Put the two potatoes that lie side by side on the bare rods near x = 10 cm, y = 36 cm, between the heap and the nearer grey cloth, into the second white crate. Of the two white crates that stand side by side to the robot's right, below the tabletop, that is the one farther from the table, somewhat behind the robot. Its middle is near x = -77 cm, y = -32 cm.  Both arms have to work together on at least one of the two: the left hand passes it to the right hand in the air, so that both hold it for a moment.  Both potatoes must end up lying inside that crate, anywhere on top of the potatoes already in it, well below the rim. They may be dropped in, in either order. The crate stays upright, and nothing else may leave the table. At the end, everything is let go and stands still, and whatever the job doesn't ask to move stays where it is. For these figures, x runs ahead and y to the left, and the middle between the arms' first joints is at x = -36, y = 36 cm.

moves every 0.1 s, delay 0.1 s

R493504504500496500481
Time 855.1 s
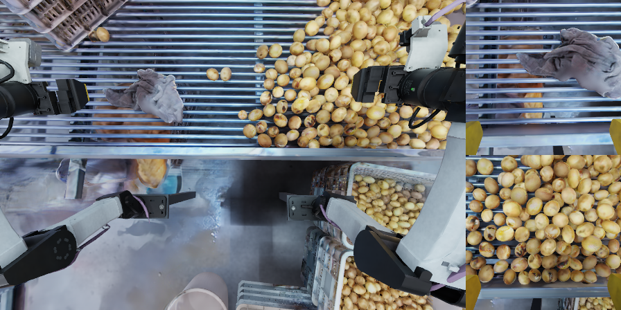C582 R568617298500588548600500499095 L395616298500588548600501499094

R486508508500493500481
R469518517499484500489
R453526525499476500500
R443532532500469499500
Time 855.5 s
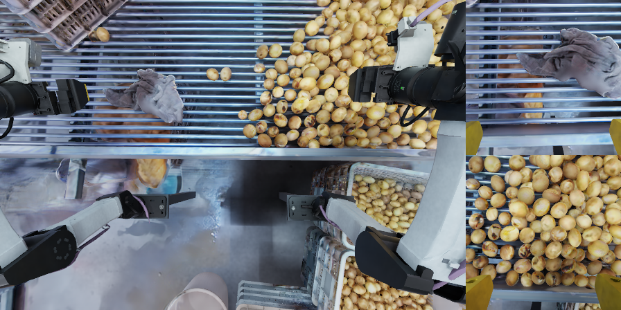C582 R562620300496588547600500508076 L395616298500588548600501499094

R440535536500467499500
R438534538501465500500
R436533539502464501500
R434535539502463501500
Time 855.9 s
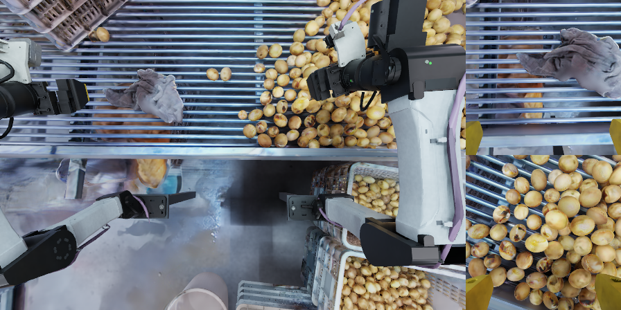C582 R543631310483590540592499540076 L395616298500588548600501499094

R433537537502463502500
R431538537502463502500
R431536538503463502500
R431533539504465503500
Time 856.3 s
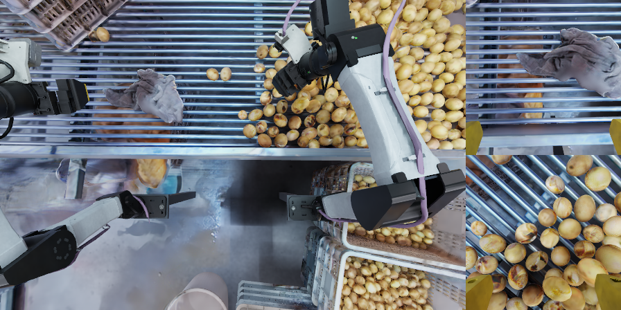C582 R523647320471591528572501570076 L395616298500588548600501499094

R431533539504466504500
R434536535503469504500
R436539533502472504500
R445537526501478503500
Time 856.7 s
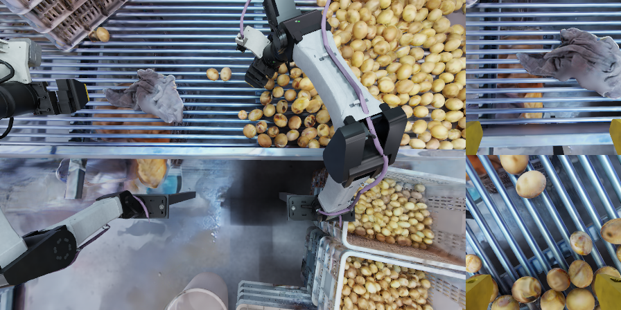C582 R503661332463591519547500588076 L395616298500588548600501499094

R454533520501483503500
R468523511500489503500
R478514507500493503500
R486505503500496503500
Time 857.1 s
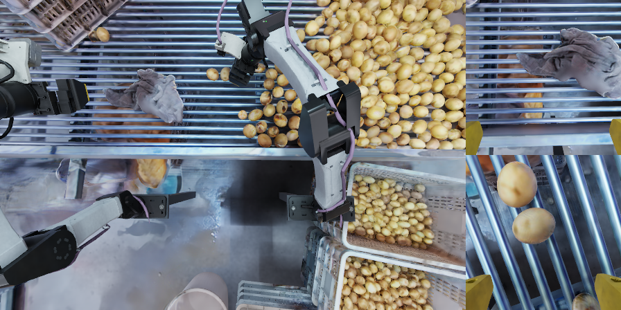C582 R490672338461591514533499594076 L395616298500588548600501499094

R490501501500497503500
R491500498499497503500
R492500497498497503500
R492501497498497503500
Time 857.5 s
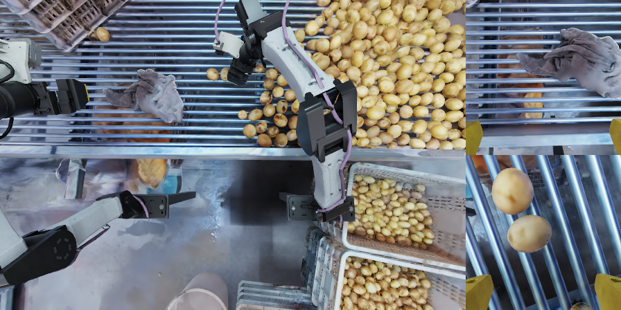C582 R489673340460591515533498594076 L395616298500588548600501499094

R492501497498497503500
R494502496498497502500
R496503496498498501500
R498502496
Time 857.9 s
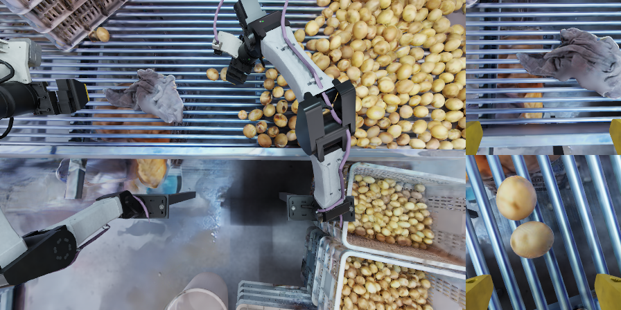C582 R487673340458590514531499595076 L395616298500588548600501499094

R500501498
hold
hold
hold
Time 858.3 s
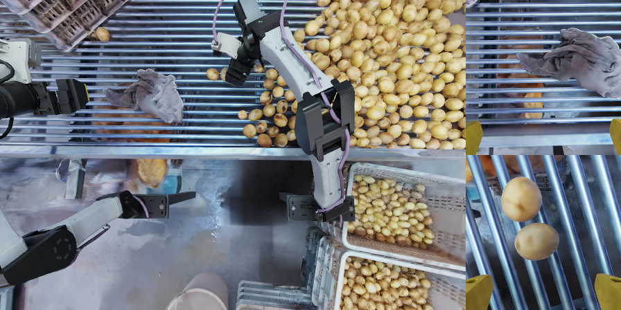C582 R487673339457590513530501595076 L395616298500588548600501499094

hold
R497506500
R492510500
R485520501
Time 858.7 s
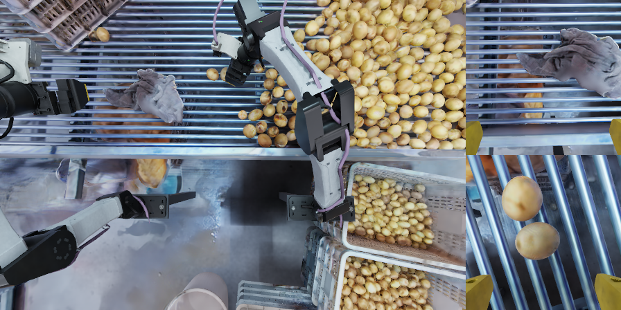C582 R487673339458590512530501595076 L395616298500588548600501499094

R480529502
R480532504
R484532506
R491525506
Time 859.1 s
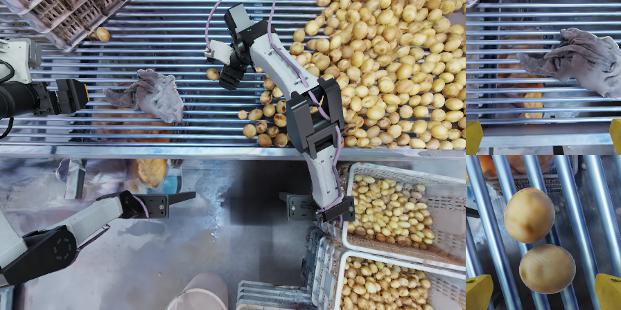C582 R480681338457590511527502596076 L395616298500588548600501499094

R496519506501503499500
R499511505501503499500
R501506504501503499500
R501504503501503499460
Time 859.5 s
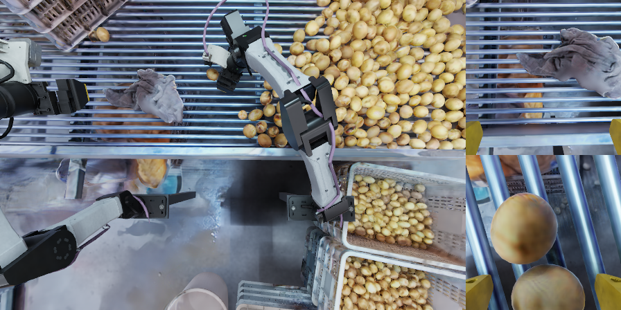C582 R478686339457590510528502596076 L395616298500588548600501499094

R501503503501503499460
R501504502501502499460
R502504499500502499460
R502505499500502498460
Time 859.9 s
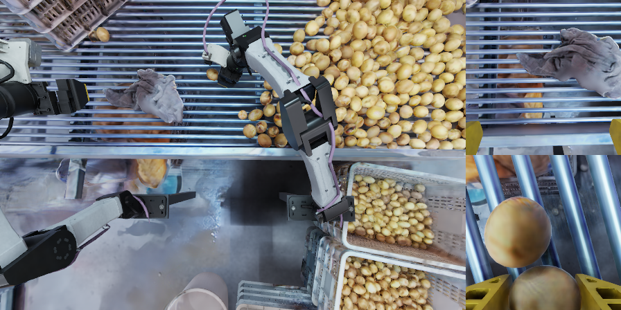C582 R478686340456589512528501596046 L395616298500588548600501499094

R502504499500502498460
R502504499
R503504499
R503504499
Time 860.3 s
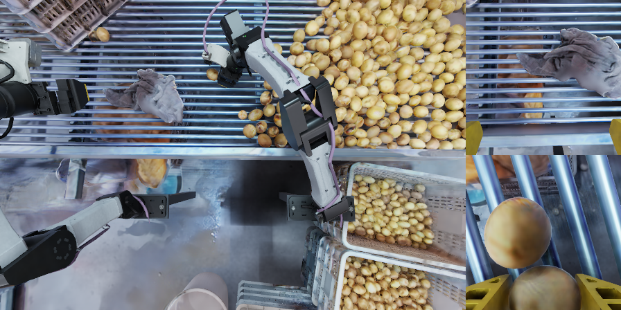C582 R478686340457589512529501596046 L395616298500588548600501499094

R503504499
R502504499
R503504499
R503504499
R503504499
R503495501
R504486502
R512463502
R519440504502502499490
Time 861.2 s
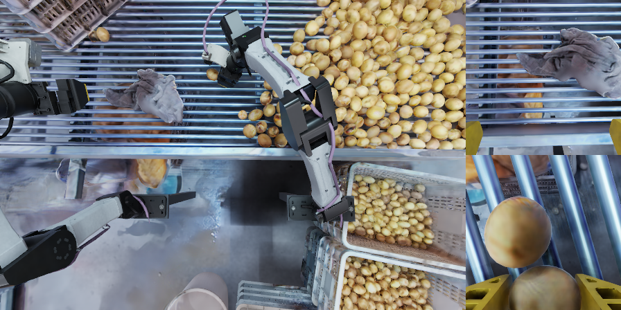C582 R478685339458590512530502595046 L395616298500588548600501499094

R533424503503504499490
R546414498504505499490
R563411493506507498490
R570412489508508498490
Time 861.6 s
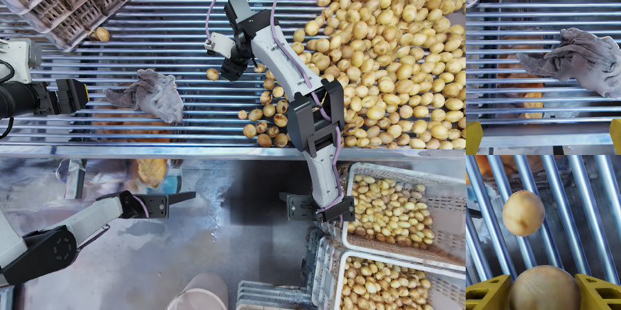C582 R485671339460591512534503594046 L395616298500588548600501499094

R575425481508508497490
R576442473506508495490
R578460467504509494490
R579468466505509494490
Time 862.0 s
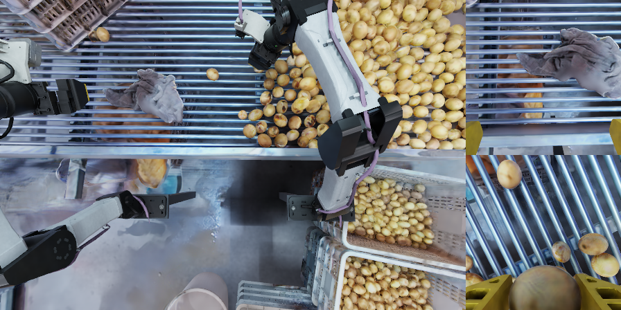C582 R508650336464590522544496590046 L395616298500588548600501499094

R578475463506510494490
R577476461508510493490
R575481459508511493490 L504502502500502500480
R573485459509511493490 L508504503500504500480
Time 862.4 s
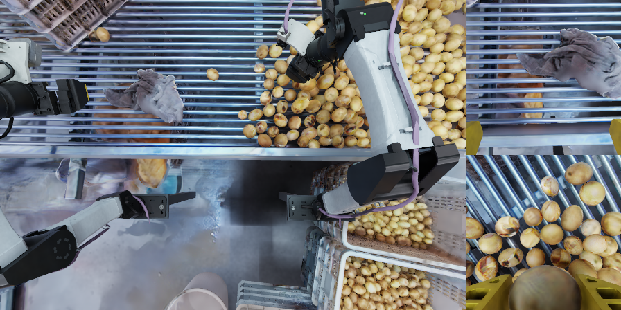C582 R533646323472592526556493583046 L395616298500588548600501499090

R571491458509512492490 L518509507500509500489
R570495457508512491490 L527513512500513500500
R568497455508512490490 L533515516500517500500
R567498455507512490490 L535515519501518500500
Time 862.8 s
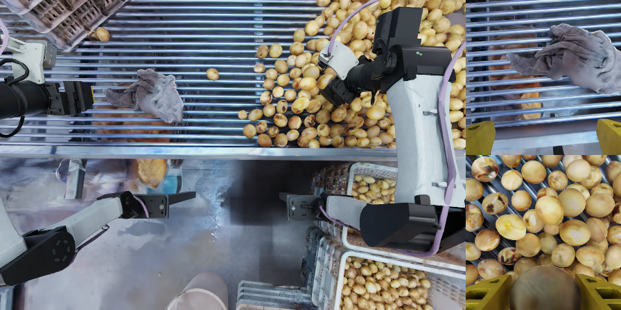C582 R556646309483593533568487572046 L401619299504589545600500491075

R566500452506513489490 L536517522501519500500
R564501451505514488490 L537518522501519500500
R562503448504514488490 L538519522502520500500
R561503446503515488490 L539519522502520499500
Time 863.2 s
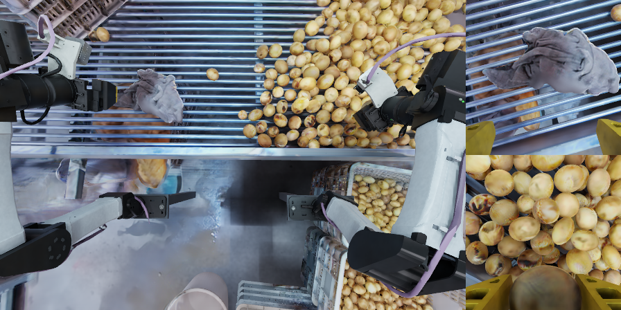C582 R578649293497593538580480557046 L411625304512590542596500472075

R559503444502516487490 L539520522502520499500
R558504443501516487490 L539520523502519499500
R555504441500516487490 L539521523502519499500
R555505440499516487490 L540522522502519499500
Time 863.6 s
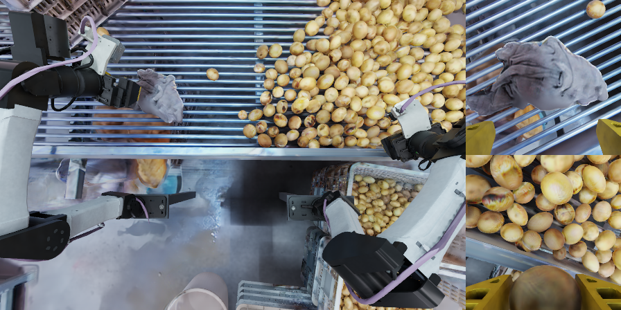C582 R598653275514592536589473536046 L423632310519590538589500455075

R553505440498515487490 L539522522502518498500
R552505439498515487490 L539523521502518498500
R551505438497515487490 L539524521501517498500
R551506436496515487490 L539525521501517498500
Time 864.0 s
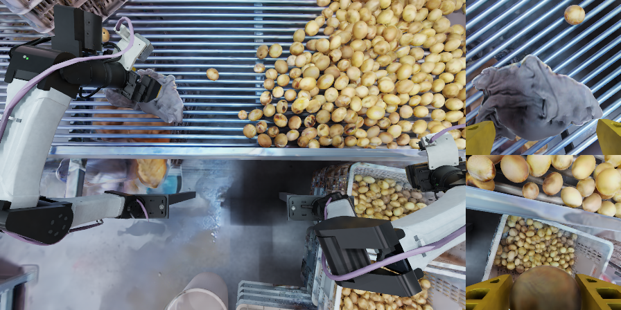C582 R615657254529591528593466514046 L433640316525591534580500440075

R549507435496514488490 L538526521501516498500
R549507434495514488490 L538524522502515498500
R547508432495513488490 L537522522503514497500
R545508430494512488490 L538521523504513497500
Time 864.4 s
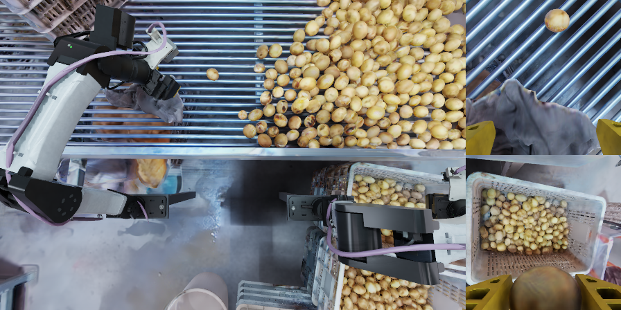C582 R629662233539590517592461495046 L443650321529592526571498430075

R542508427494512487490 L537521524504512497500
R541507426493512487490 L536523525504511497500
R539507424493511487490 L534524524504509496500
R538507422492511487490 L532525523504508496500
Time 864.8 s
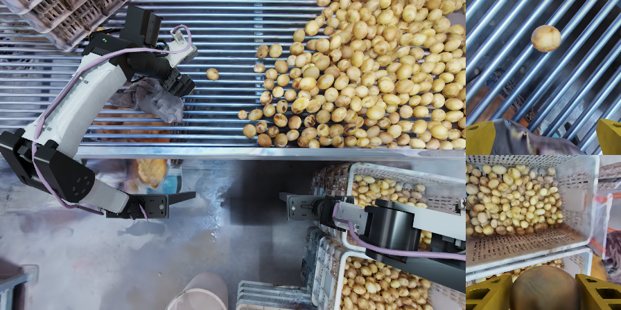C582 R639671210545589506588457481046 L452660327532592523563498423075

R536507420491510487490 L528522521503506497500
R533509419491510488490 L526518519503505497500
R529514420491509489490 L521511515503504497500
R525518420491509490490 L516506511503503497500
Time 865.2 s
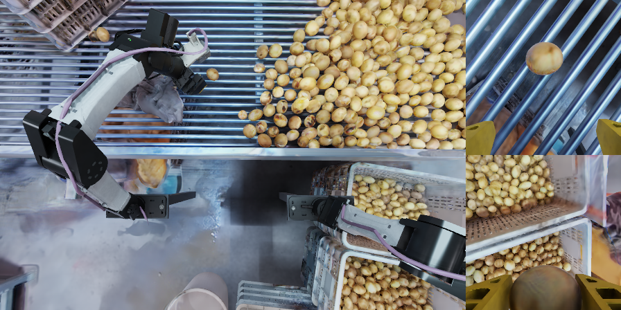C582 R647681187548588495583453470046 L458669332533592522560498420075

R520524422492509492490 L512501508503502497500
R517528423492509493490 L510499507503502497500
R514533426492508494490 L509499505502502497500
R510538429492508494490 L508500504501502498500
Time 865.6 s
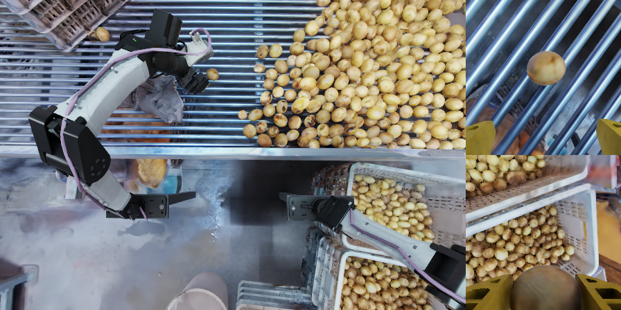C582 R650696166548587487578451461046 L460670333534591524560499420075

R505543434492507496490 L507500503
R502547437493507497490 L507500503
R499552443493507498490 L507500502
R497554447493507498490 L505500501
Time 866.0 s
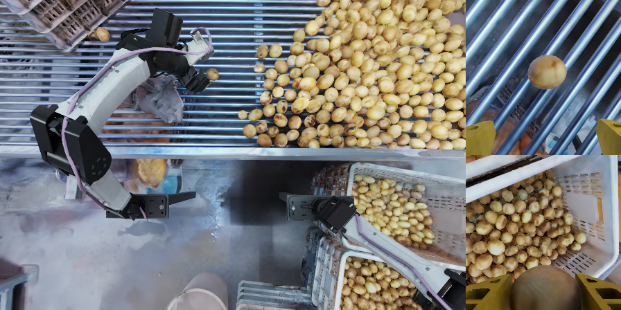C582 R650716150546587482575451455046 L461670334534591524559499419075

R493557456494506499490 L503499500
R491559461495506500490
R491551468495504500490
R493542472495504499490
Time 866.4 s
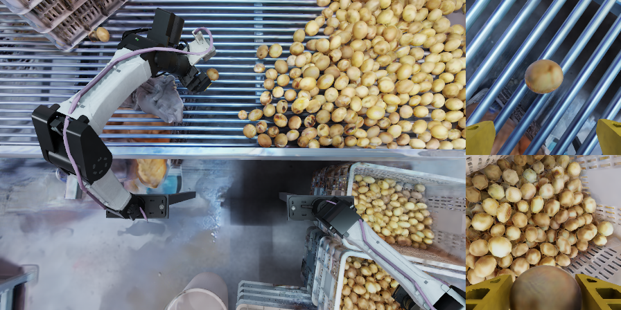C582 R646739141542588479573454449046 L462670334536590523558498419075

R496525477495502499490
R499513479495502498490
R502501481495501498490
R502495482495501498490
